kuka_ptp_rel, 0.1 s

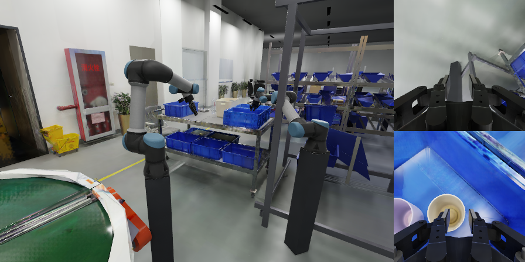R joints -193 -26 34 -125 -84 -10, 981 -660 192, 47 -1 -88, -2 -100 -1, 30. L joints -224 -80 98 -117 -113 -111, 445 225 315, -17 -38 -91, 91 -42 0, 30. Camera -1053 665 646, 91 -27 -30, -29 -96 0

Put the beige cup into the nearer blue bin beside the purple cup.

R: PTP_REL {A1 -0.01, A2 -0.37, A3 -0.22, A4 0.56, A5 0.00, A6 -0.01}
R: GRIP(30.5)
L: GRIP(30.1)
